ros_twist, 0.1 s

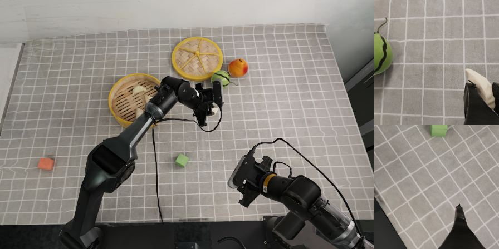R 149 -170 167, 35 33 -87, 81 -57 11, 40. L 390 -108 111, 9 -51 -86, -99 0 -11, 18. Camera 28 -15 872, 38 -1 -92, -5 -100 -1

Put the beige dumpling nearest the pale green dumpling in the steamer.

right_twist: {linear: {x: 0.000, y: 0.000, z: 0.000}, angular: {x: 0.00, y: 0.00, z: 0.00}}
right_gripper: {position: 0.040}
left_twist: {linear: {x: 0.031, y: 0.130, z: 0.011}, angular: {x: 0.18, y: -0.05, z: 0.18}}
left_gripper: {position: 0.014}
